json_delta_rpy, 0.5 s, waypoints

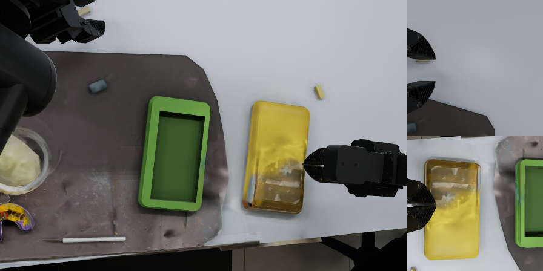R 266 -218 77, 2 23 -97, 100 -9 0, 2. L 501 155 67, 20 -45 -87, -91 -40 0, 32. Camera 284 191 858, 4 -27 -96, 0 -96 27

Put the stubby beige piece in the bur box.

{"right": {"position": {"x": 7.4, "y": 191.5, "z": -4.0}, "rotation": {"roll": -0.3, "pitch": -0.1, "yaw": -0.4}, "grip": 0.00}, "left": {"position": {"x": 19.5, "y": 3.1, "z": -12.7}, "rotation": {"roll": -0.1, "pitch": -0.2, "yaw": -0.1}, "grip": 0.31}}
